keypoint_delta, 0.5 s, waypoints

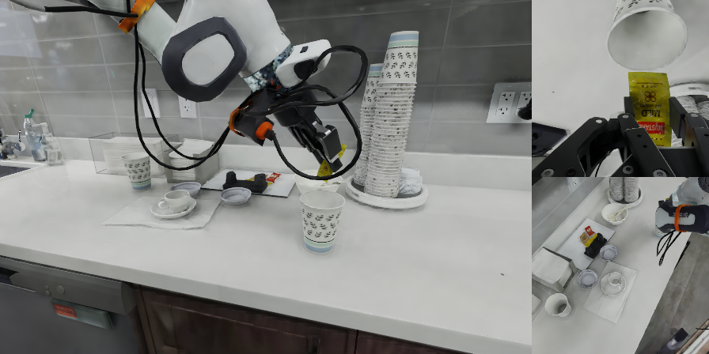R 117 150 482, 53 82 21, -36 0 93, 36. Camera 343, -1 35 94, 100 2 0

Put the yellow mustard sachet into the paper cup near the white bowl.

R502547503487501533513501465
